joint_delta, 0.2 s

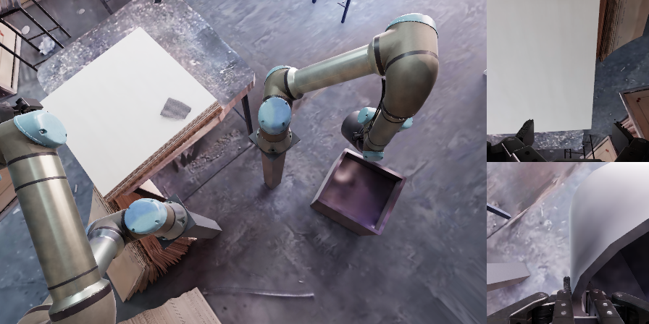R joints -49 -36 118 -155 -84 75, -206 -678 -257, 29 10 -95, -52 -82 -24, 15. L joints 72 -128 111 -103 -82 -15, 369 341 425, 50 0 -87, 1 100 1, 88. Camera -314 10 990, 30 -11 -95, -62 -78 -10

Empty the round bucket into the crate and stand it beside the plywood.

R427573484482514531485
